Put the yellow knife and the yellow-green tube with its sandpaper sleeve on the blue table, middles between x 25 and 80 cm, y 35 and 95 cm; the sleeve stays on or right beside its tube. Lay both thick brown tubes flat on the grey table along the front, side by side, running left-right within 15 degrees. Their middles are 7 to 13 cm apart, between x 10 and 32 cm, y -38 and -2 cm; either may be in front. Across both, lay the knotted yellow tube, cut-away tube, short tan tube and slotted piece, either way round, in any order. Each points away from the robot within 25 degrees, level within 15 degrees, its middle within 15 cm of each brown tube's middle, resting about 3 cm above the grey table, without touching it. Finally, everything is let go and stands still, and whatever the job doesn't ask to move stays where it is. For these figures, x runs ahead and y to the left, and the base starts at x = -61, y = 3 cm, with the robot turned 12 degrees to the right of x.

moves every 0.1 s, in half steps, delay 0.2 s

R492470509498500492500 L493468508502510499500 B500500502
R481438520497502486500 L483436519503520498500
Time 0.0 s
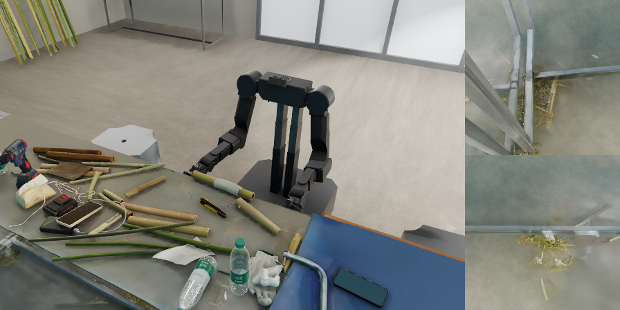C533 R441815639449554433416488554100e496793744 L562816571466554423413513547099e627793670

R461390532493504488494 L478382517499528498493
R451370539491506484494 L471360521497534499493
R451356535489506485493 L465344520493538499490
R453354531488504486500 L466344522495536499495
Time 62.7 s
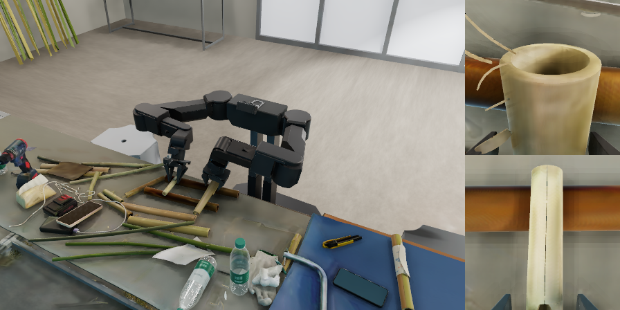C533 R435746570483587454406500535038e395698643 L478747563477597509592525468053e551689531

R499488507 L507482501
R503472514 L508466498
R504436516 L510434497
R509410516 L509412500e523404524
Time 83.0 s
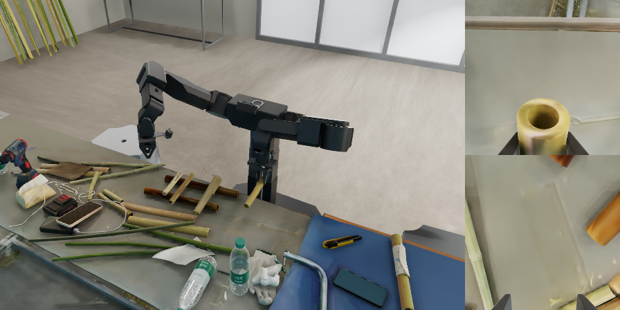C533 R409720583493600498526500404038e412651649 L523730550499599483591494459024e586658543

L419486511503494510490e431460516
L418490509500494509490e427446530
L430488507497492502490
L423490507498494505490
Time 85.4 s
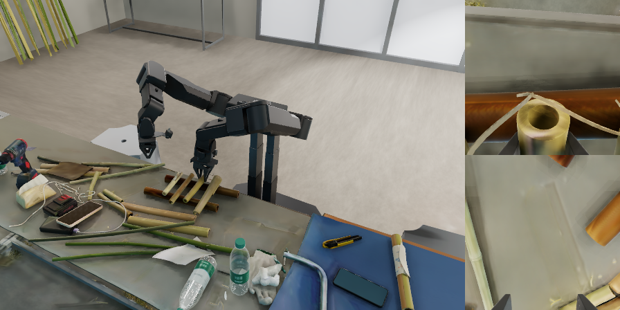C533 R409720583493600498526500404038e412651649 L466747572488598485592505461030e524653560

L485504497505498504500
L484496493502496503500
L483496491
L484498493
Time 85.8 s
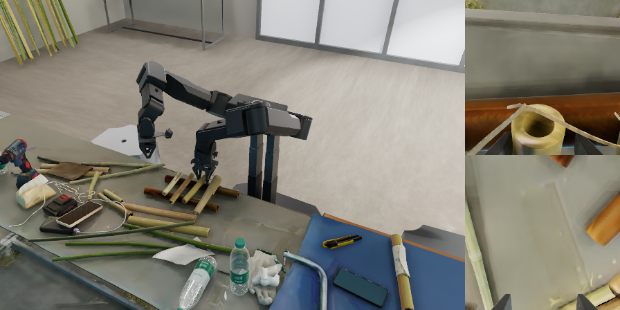C533 R409720583493600498526500404038e412651649 L466748572489598485592505461036e523654559

L493486499
L499472503
L501440502
L500414500e535458513
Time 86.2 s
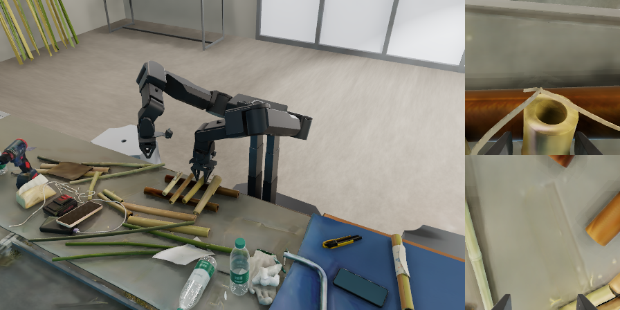C533 R409720583493600498526500404038e412651649 L465747573489598486592505461036e524653560

L496398497498498505500e541452516
L494398501501498506500
L495394496
L492392493497498506500
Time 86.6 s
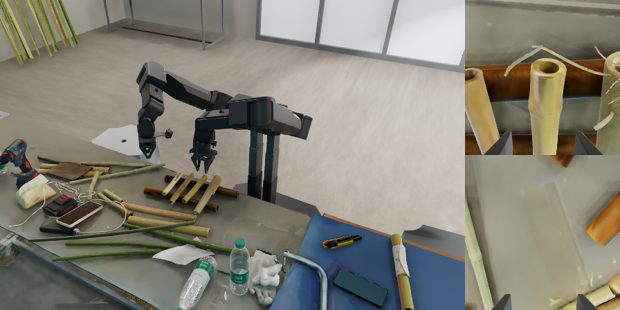C533 R409720583493600498526500404038e412651649 L467731574490599487592504461036e529646562

L493432495498496505500
L493468495498498505500e511478519
L501494497e503486514
L505496488493498499500
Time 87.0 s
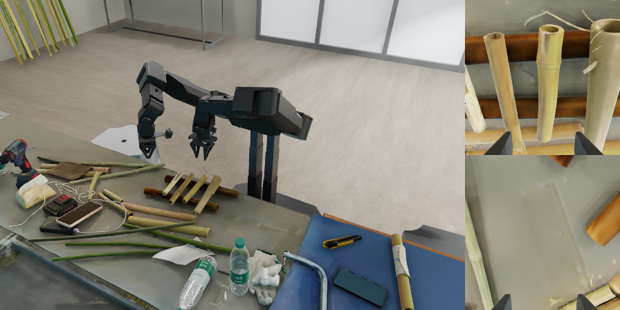C533 R409720583493600498526500404038e412651649 L465718575487599489592508461036e534641565

L505500497
L506500499
L504498500
hold
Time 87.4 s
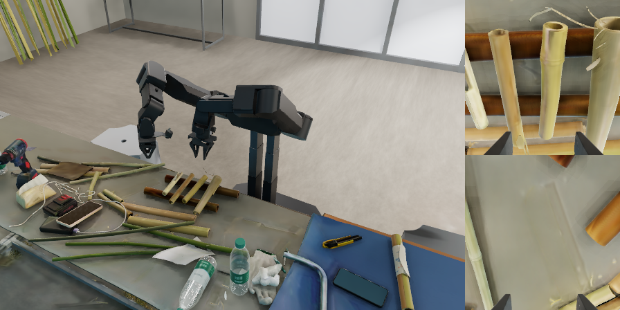C533 R409720583493600498526500404038e412651649 L465717573487598486592507462036e534640566

hold
hold
hold
hold
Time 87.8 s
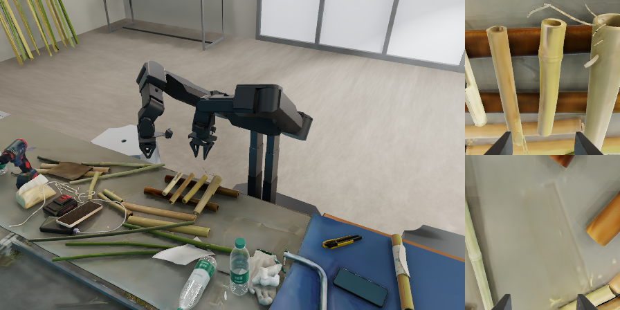C533 R409720583493600498526500404038e412651649 L465717573487598486592507462036e534639567

hold
hold
hold
hold
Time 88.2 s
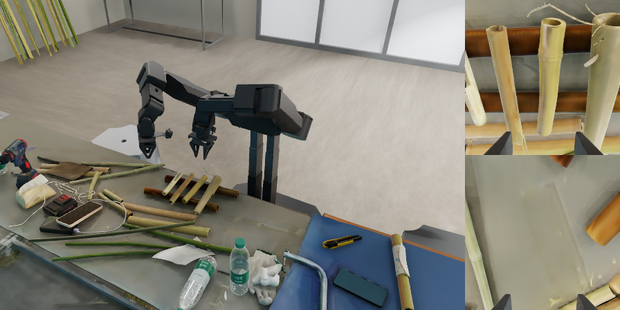C533 R409720583493600498526500404038e412651649 L465717573487598486592507462036e534639567

hold
hold
hold
hold
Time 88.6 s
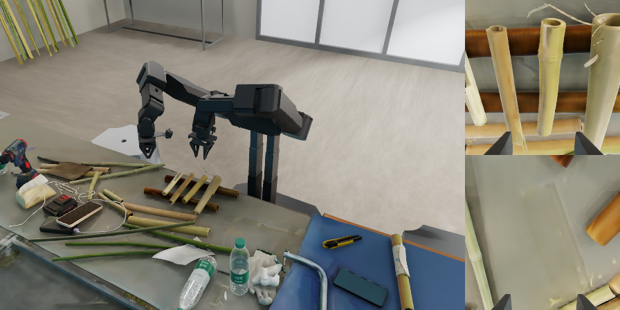C533 R409720583493600498526500404038e412651649 L465717573487598486592507462036e534639567

hold
hold
